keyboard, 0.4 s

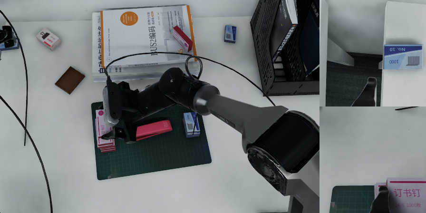R -124 741 266, -75 66 -10, -14 0 99, 68. L -444 772 512, -6 86 50, 99 0 13, 79. Camera 854, 0 93 38, 100 0 0

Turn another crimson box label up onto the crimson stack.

R> a3 f5 s5 x6 L> f6 w4
